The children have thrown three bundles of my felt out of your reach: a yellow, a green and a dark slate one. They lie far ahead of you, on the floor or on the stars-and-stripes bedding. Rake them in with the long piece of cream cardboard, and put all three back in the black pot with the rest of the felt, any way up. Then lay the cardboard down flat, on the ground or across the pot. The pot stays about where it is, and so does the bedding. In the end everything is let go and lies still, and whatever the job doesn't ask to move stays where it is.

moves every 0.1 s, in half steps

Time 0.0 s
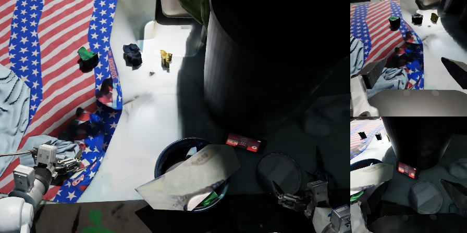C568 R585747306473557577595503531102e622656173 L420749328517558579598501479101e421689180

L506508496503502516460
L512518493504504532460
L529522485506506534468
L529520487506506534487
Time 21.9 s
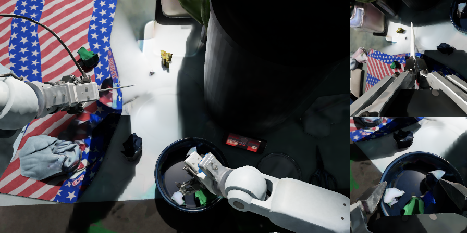C568 R508762312456583534562501579102e624678254 L449703352528581551519547414002e384666238

R467514522 L482498545502490502499
R461512522 L484498543502490502499
R451520527502500500500e457514548 L479500557500486500499
R436520533e449512557 L474498569500484500499
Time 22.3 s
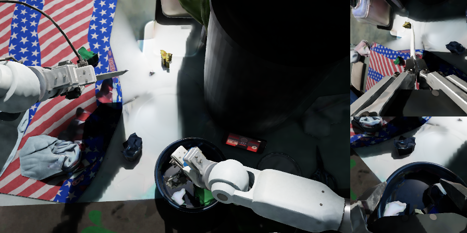C568 R499765317455582535562500579102e617681263 L445703362523581553526548416002e387667245

R465514520 L482498543500490502499
R463512522 L484498543500490502499
R449518527502500502500e454506546 L479500559502486502499e528516542
R434520533e443502555 L476500569502484500499e534518548
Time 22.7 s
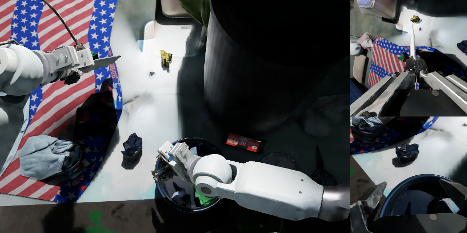C568 R488768322454582535561501579102e608683270 L441703373517581556532549419002e391669252

R467514522 L488502541500490498499
R467516524 L484500543500490500499
R453526528e450500539 L479502559500486502499
R438528533502500502500e437500547 L478502569500484502499
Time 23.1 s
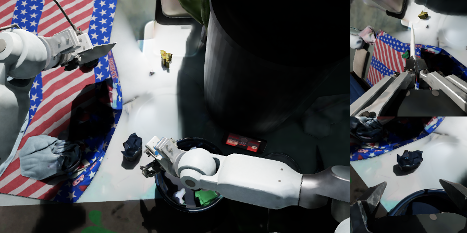C568 R479772327454581536561500579102e598684278 L437703383512582557539549422002e396670260

R469518524 L486500543500490502499
R475530521 L486502543502488500499e532512532
R463542526 L481504561502484502499e544514542
R452548532e434500531 L484508567500484500499
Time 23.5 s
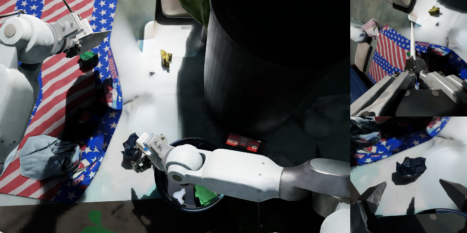C568 R471778332453581536561500579102e589685282 L434704394505581558546550426002e403672268

R477532523e458490528 L486502543500490500499
R497512512 L484504545500488500499
R504504502 L481504561500484502499e550502547
L485506565500484502499e559504551
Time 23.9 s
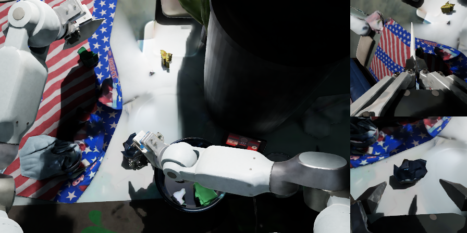C568 R469781335454581536562499579102e585684285 L430705405499581558552551431002e410671276

Re497488514 L492504542500490498499
Re497486518 L486502533500492500499
L486500535502492502499
L492500534502492502499e543504526
